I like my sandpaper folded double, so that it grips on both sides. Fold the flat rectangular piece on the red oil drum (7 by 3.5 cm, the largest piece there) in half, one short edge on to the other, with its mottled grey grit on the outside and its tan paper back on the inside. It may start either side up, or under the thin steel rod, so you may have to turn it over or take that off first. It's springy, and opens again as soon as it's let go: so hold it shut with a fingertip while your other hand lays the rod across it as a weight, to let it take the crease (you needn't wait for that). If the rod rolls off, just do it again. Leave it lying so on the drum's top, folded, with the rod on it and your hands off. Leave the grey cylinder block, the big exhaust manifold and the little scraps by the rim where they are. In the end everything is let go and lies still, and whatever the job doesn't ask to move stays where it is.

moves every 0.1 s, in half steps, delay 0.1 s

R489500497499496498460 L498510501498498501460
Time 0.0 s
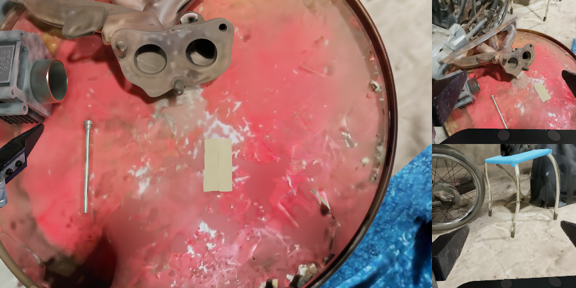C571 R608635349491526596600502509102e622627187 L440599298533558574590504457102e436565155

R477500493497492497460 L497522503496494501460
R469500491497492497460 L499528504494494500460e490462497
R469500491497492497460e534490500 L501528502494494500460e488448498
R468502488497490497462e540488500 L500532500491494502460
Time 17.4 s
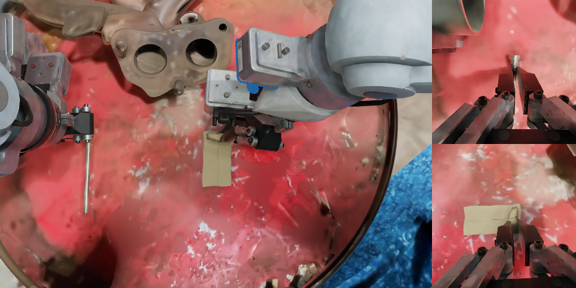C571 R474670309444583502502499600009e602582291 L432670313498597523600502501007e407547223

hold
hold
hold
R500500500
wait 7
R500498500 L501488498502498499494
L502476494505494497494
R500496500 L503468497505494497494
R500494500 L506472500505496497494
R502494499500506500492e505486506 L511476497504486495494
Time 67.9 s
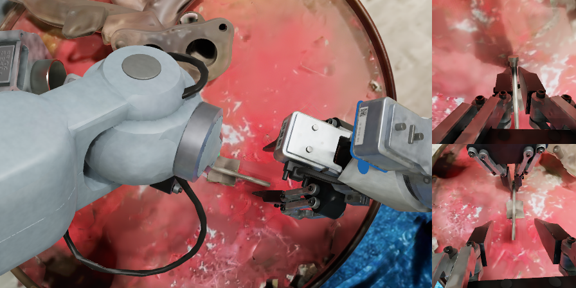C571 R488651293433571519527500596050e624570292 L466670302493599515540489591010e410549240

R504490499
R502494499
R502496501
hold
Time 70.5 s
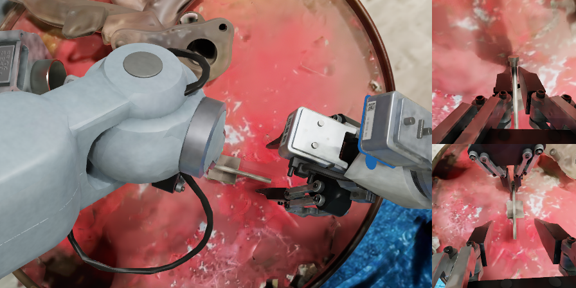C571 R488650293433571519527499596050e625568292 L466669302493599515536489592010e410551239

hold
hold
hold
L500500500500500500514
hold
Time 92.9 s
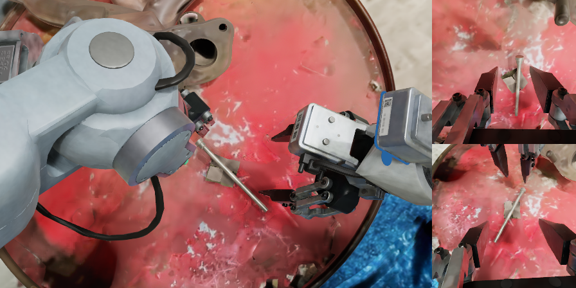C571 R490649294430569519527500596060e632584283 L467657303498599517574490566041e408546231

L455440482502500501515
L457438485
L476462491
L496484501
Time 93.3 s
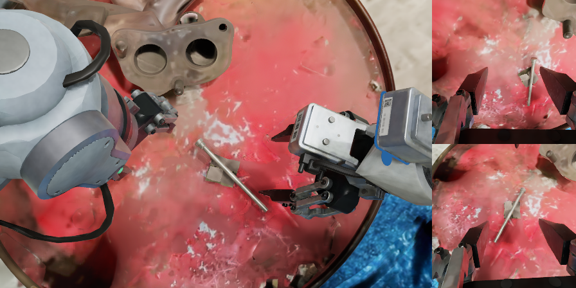C571 R490649294430569519527500596060e632584283 L458646300498598518575490566060e407548215

L502498499
L500498500
hold
hold
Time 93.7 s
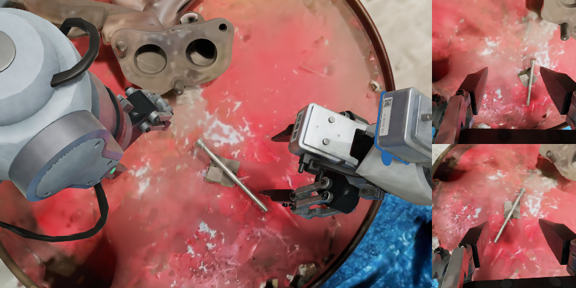C571 R490649294430569519527500596060e632584283 L458645300498598518575489566060e407549213

hold
hold
hold
hold
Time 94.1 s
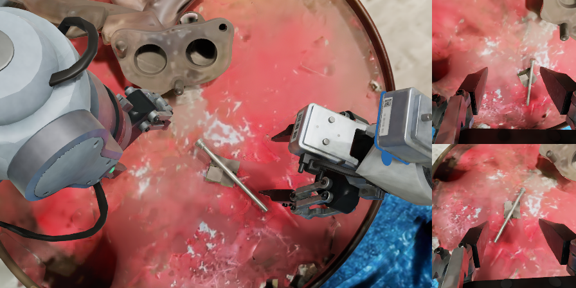C571 R490649294430569519527500596060e632584283 L458645300498598518575489566060e407549213

hold
hold
hold
hold
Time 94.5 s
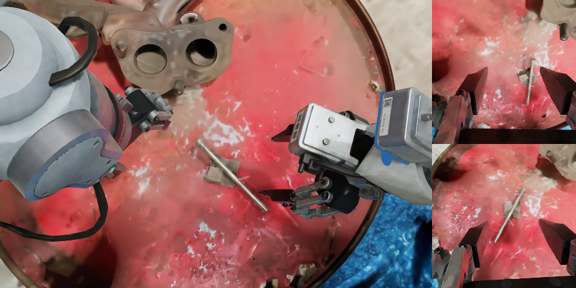C571 R490649294430569519527500596060e632584283 L458645300498598518575489566060e407549213

hold
hold
hold
hold
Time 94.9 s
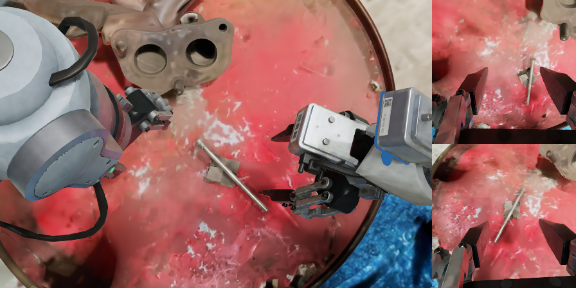C571 R490649294430569519527500596060e632584283 L458645300498598518575489566060e407549213

done
